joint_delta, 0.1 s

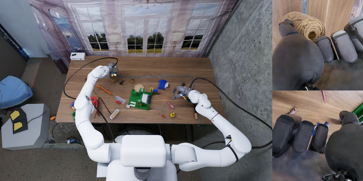R joints -71 -88 7 -125 15 -27 30, 479 -275 175, -17 25 -95, -92 30 25, 31, tips -65 -141 233, -63 -180 234, -26 -135 139, -12 -144 129, 5 -151 122. L joints -9 34 63 -48 66 -34 -13, 739 248 102, 21 46 -86, 89 -46 -2, 65, tips -76 132 219, -79 212 218, -32 147 125, -13 153 117, 9 153 118. Camera -107 31 1335, 48 0 -88, 1 -100 1

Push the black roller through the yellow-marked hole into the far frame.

R501506463502347586501499i500500500 L526535450330428586325457t500500500i500500500
